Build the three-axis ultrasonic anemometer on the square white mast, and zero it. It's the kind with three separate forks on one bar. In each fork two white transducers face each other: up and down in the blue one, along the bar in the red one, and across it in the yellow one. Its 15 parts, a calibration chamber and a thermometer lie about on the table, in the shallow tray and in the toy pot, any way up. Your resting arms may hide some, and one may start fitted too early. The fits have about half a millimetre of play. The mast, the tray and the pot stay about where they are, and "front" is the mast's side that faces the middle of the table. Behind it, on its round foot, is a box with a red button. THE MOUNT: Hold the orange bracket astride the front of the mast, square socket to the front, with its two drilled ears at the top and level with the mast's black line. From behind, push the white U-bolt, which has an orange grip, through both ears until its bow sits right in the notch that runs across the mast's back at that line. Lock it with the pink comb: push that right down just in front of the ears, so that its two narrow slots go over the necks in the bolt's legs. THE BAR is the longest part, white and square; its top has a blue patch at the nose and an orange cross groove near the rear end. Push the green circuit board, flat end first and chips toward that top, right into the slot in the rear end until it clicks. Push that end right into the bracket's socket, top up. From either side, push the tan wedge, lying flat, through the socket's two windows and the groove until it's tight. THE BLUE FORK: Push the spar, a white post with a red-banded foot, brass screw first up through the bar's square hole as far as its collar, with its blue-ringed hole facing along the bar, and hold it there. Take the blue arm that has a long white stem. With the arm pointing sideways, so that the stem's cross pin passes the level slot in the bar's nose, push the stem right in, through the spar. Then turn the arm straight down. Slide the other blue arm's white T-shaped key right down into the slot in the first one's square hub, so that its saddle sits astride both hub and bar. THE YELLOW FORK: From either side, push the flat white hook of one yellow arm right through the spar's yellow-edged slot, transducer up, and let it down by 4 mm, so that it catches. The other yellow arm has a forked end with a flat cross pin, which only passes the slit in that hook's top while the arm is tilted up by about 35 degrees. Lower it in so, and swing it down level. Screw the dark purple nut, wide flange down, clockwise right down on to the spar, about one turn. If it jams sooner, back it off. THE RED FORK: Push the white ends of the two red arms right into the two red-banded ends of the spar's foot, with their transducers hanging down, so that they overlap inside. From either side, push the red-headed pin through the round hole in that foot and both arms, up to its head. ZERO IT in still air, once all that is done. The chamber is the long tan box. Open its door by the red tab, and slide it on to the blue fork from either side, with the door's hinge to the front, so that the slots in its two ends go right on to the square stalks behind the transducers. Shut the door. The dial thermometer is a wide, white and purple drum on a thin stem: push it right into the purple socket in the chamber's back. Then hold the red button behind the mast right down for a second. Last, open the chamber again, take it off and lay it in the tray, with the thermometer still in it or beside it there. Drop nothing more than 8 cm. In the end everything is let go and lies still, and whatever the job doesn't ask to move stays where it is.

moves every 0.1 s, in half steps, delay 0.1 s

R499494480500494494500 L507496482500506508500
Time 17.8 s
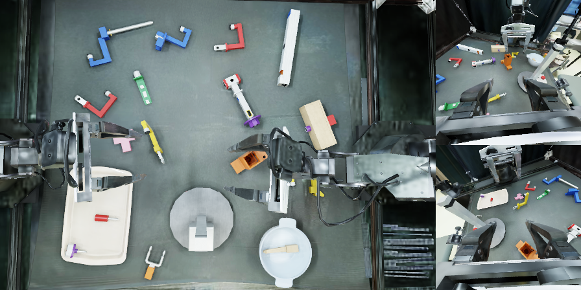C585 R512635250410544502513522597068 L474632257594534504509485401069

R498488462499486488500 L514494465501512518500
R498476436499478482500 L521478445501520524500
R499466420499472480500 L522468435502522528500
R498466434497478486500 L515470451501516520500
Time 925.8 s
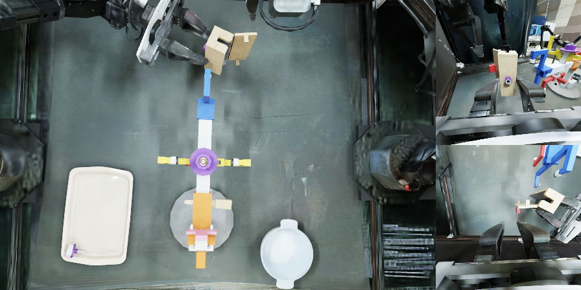C585 R528619318500595469400499497027 L505629306591500459459498409037

R500500508502498502500 L435506482498482500490
R496500504504494500500 L435506478498480500490
R492500502504490500500 L440510473498478500490
R488500499506484500500 L446514469498478500490
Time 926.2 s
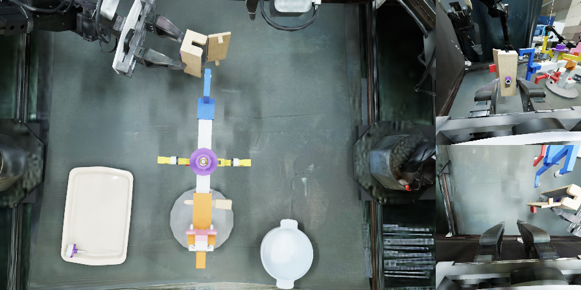C585 R527619318500596470400499494027 L494628304595500469469499405037

R482500493508480502500 L456514469498478500490
R480502493508480502500 L466516466496478502490
R478504493508478502500 L480516463496480502490
R478502495508476502500 L492516458496482502490
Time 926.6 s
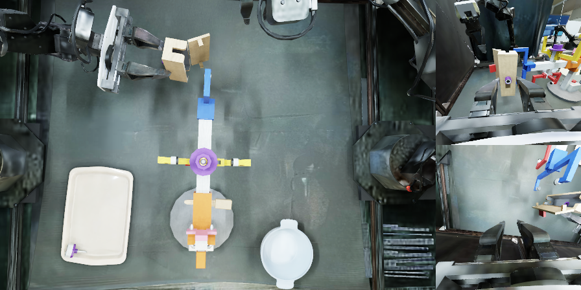C585 R524619316503596474402498482027 L487628300599498483483500401037

R480500495508476502500 L502518460496484502490
R480502495508478500500 L508518465496484502490
R480502495508480500500 L514518471498490502490
R482502497508482500500 L516518473498496504490
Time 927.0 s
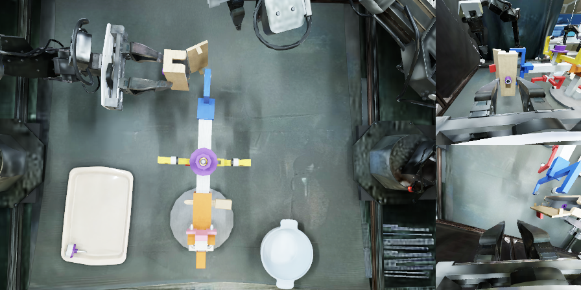C585 R520619315506597478405498468027 L488629295600497494494499400037

R490500499506488500500 L511518481
R492500500506490502500 L511518483
R492500502504490502500 L511518485
R492498502504492502500 L511516485
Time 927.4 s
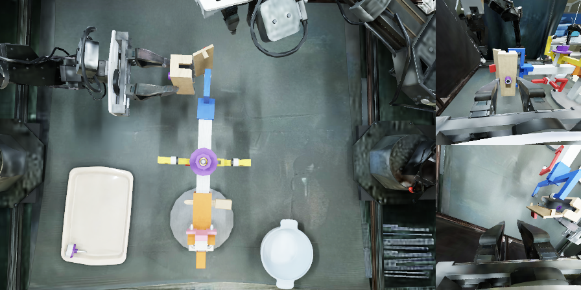C585 R518620313507598481409499459027 L491629294600498496496499400037

R494500502504494500500 L513514489
R496498502504496500500 L515518489
R498500504 L515520487
R498498504 L509522489
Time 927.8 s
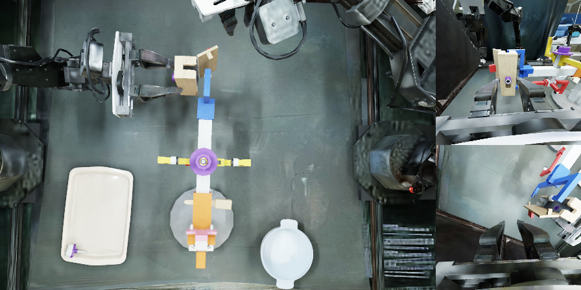C585 R517620313507598483410499456027 L493628293600497496496499400037

R500498504 L505524490
R498500504 L504524492
L504524492
L503522490
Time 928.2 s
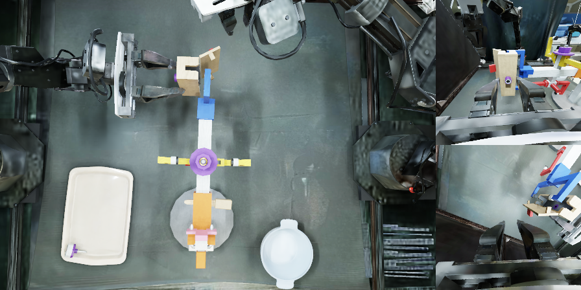C585 R517620313507598483410499455027 L493628293600497496496499400037

L501524490
L502524492
L502524492
L501524490
L501524490
L502516492
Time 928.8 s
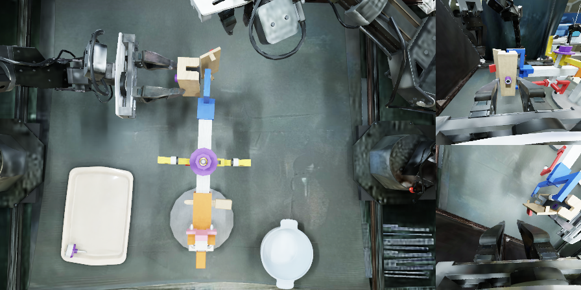C585 R517619313508598484410499455027 L493629293600498496496499400037

L502516494
L502516494
L502516494
L502514492
L502514494
L500510492
L500508494
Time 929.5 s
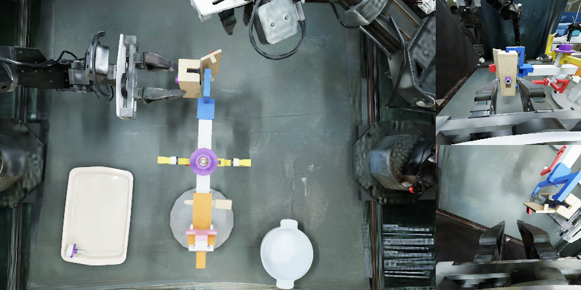C585 R517619313508598484410500455027 L494630292600499496496499400037

L500508496
L500506496
L500510496
L500508494
L500508496
L500508496
L500508496
L500508496
L500508496
L500508496
L500508496
L500508496
L500508496
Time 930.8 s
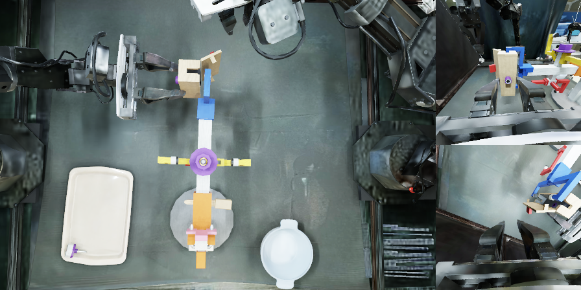C585 R517620313508598484410500455027 L494630292600499496496499400037

L500508496
L500508496
L500508496
L500508496
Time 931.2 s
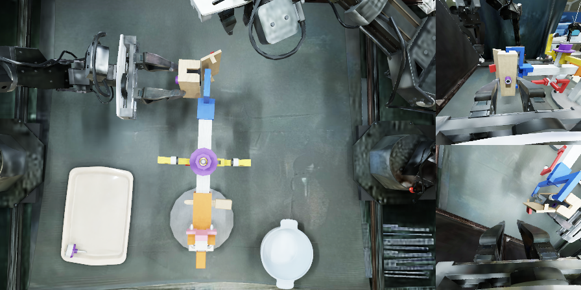C585 R517620313508598484410500455027 L494630292600499496496499400037

L500508496
L500510496
L500508496
L500506498
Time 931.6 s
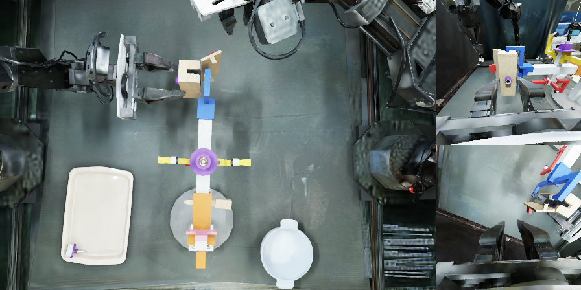C585 R517620313508598484410500455027 L494630292600499495495499400037

L500504496
L500506498
L500504498
L500504496
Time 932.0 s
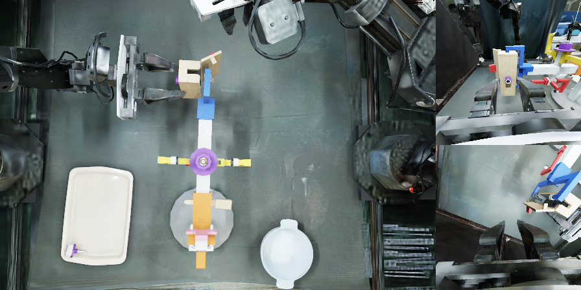C585 R517620313508598484410500455027 L494630292600499495495498400037

L504504494
L510506491500502502490
L510504491
L508504496
L504502500
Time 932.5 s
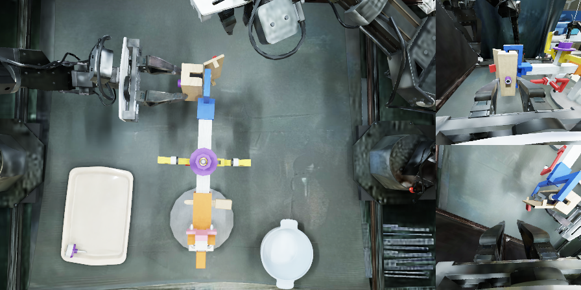C585 R517620313508598484410500455027 L495631291600500494494499400037

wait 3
L500498504
L500498506496498498490
L500498506
L500498506
L502500502
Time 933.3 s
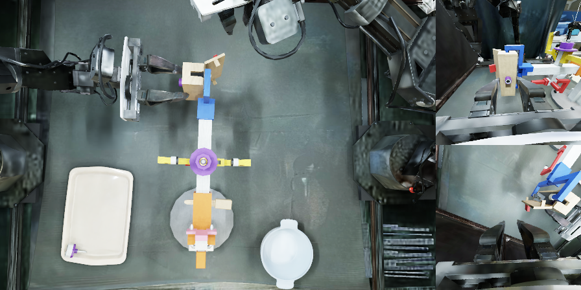C585 R517620313508598484410500455027 L495631291600500495495498400037

L506500500500500500490
L508500498
L510502499
L510500499
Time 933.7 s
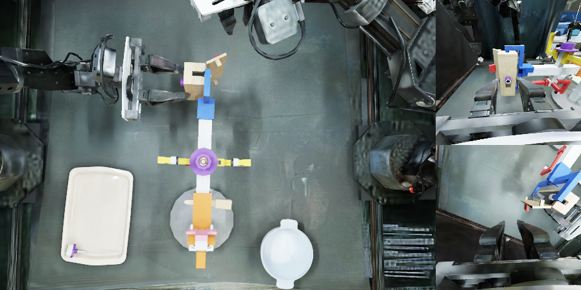C585 R517620313508598484410499455027 L496631291600499495495498400037

L508500500
L508500500
L508500500
L506502500
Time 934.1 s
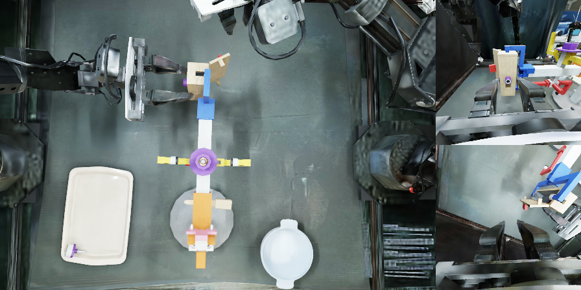C585 R517620313508598484410499455027 L497631291600500495495498400037

hold
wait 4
L504500498
L506500498
L508500498
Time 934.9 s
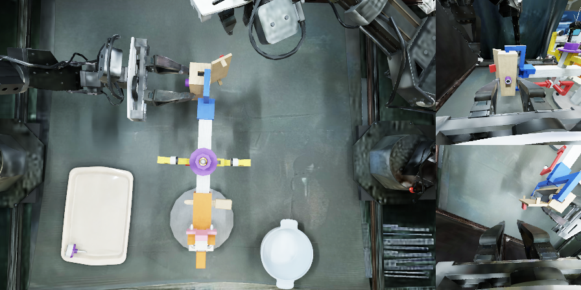C585 R517620313508598484410500455027 L498631291600500495495498400037

L510500497498502500490
L510502497
L510500497
L508500498
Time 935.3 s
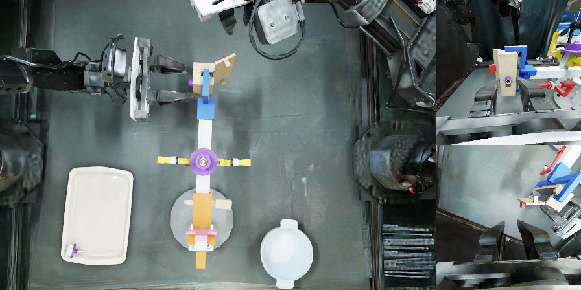C585 R517620313508598484410500455027 L500631291600499495495498400037

L508500498
L508500498
L508500498
L504502498
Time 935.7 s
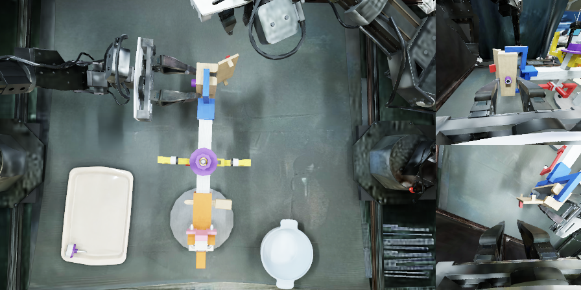C585 R517620313508598484410500455027 L501631291600499494494498400037

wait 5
R495508490496500498500
R491516477492500496500
R486522469488500495500
R484524463488500495500
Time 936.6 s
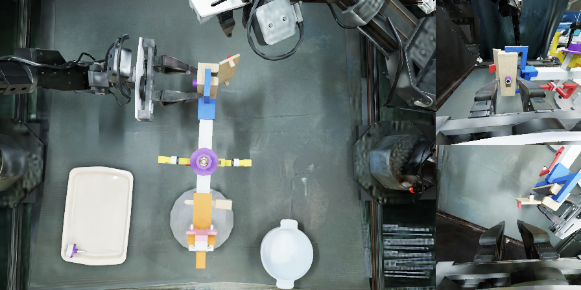C585 R516621312508598481410499456027 L501631291600499494494497400037

R484524461488500495500
R482522461488500495500
R492526466490500495500
R500526472494500496500
